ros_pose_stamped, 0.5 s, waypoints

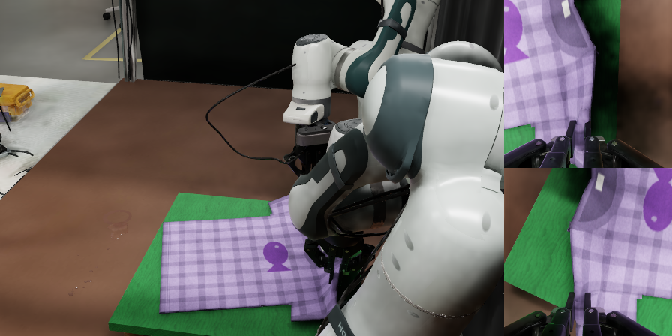R 150 -216 149, -5 14 -99, 89 45 2, 12. L 65 113 148, 4 -16 -99, -100 -5 -3, 12. Camera 37 1113 923, 17 -86 -48, -98 -19 0
right_pose: {position: {x: 0.1504, y: -0.2165, z: 0.1485}, orientation: {x: -0.523, y: -0.849, z: -0.048, w: 0.056}}
right_gripper: {position: 0.0121}
left_pose: {position: {x: 0.0654, y: 0.1129, z: 0.1476}, orientation: {x: 0.721, y: -0.688, z: 0.072, w: 0.045}}
left_gripper: {position: 0.0123}

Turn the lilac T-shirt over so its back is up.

right_pose: {position: {x: 0.1529, y: -0.2127, z: 0.2620}, orientation: {x: -0.629, y: -0.766, z: -0.084, w: 0.100}}
right_gripper: {position: 0.0000}
left_pose: {position: {x: 0.0934, y: 0.1407, z: 0.2604}, orientation: {x: 0.755, y: -0.641, z: 0.106, w: 0.089}}
left_gripper: {position: 0.0001}
